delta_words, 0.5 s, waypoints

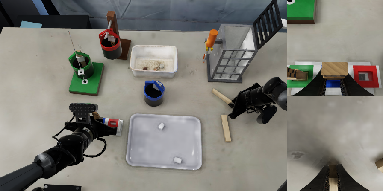R 314 835 370, -25 94 23, -68 0 -73, 9. L -179 769 287, 8 77 63, 99 0 -13, 17. Camera 850, -2 90 44, 100 3 0

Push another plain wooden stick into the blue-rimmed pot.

R right 31 up 35 near 6 tipaway 7 ccw 10 tipright 15 close 9 L right 1 down 15 tipaway 0 close 17
